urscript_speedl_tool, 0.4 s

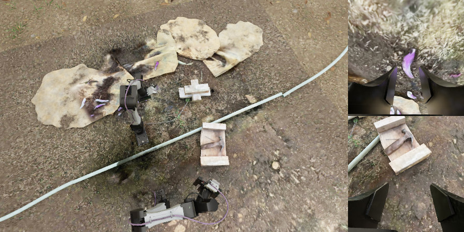R 200 1137 2, 45 43 78, 86 1 -51, 86. L -256 1355 620, 19 98 3, 26 -2 -96, 46. Camera 1512, 0 94 33, 100 0 0

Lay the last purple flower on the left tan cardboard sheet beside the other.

speedl(in_tool([0.000, 0.000, 0.000, 0.00, 0.00, 0.00]), a=5) # right
rq_move(0) # right
speedl(in_tool([-0.007, 0.002, 0.029, 0.00, 0.00, 0.00]), a=5) # left
rq_move(119) # left
